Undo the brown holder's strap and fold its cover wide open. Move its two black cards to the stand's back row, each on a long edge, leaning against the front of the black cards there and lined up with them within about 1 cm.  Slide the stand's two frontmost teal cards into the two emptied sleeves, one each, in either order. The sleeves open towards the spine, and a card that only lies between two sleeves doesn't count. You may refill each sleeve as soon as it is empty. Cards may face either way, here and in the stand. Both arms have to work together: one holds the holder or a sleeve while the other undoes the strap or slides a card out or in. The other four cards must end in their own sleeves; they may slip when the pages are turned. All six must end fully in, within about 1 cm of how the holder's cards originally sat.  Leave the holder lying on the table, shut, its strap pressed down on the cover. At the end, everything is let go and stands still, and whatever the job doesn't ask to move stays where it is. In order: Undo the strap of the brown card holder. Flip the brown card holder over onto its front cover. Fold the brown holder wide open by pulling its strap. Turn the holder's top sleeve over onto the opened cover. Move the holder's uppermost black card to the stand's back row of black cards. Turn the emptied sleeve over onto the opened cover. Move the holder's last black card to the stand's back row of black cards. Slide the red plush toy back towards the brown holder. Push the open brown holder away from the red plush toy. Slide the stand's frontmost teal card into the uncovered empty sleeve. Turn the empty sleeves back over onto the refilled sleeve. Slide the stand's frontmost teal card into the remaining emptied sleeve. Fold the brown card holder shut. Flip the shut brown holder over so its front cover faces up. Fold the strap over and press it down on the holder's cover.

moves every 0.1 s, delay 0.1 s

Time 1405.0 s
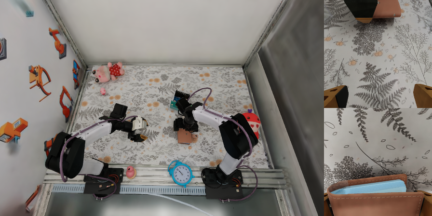C561 R525737340488599499599512498078 L476721331581558499500498400066

R503508501500501490500
R505507501501501491500
R506505501501501493500
R507503502502501494500
R507502501501501495500
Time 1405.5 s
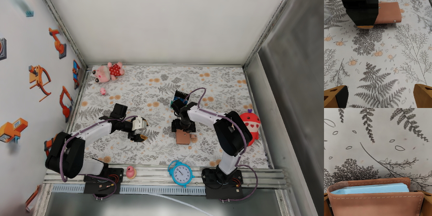C561 R525738340494600498600506498078 L476721331581558499500498400066

R507502501501501495500
R506502501501501496500
R506503501501501496500
R506503501501500496500
R506503501501500496500
R506503501501500496500
R506503501501500496500
R506503501501500496500
R505502501501500496500
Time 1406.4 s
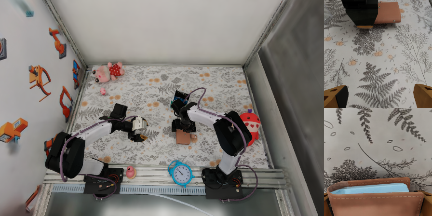C561 R525738340496600498600504498078 L476721331581558499500498400066

R504502500501500497500
R503501500
R502500500
R502500500
R502500500
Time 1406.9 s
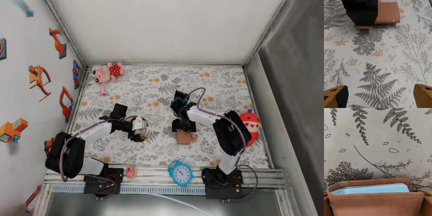C561 R526739340498600499600502498078 L476721331581558499500498400066

hold
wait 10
R499502499
R499504499499501500500
R499504499
R499504499
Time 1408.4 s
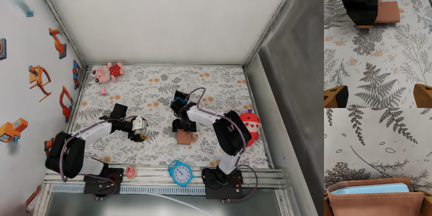C561 R526739340499600499600501498078 L476721331581558499500498400066

R499503500
R499502500
R499502500
R499502500
R499502500
R499502500
R499502500
R499502500
R499502500
R499501500
hold
R499501500500500500516
R499501500500500500516
R499500500500499500511
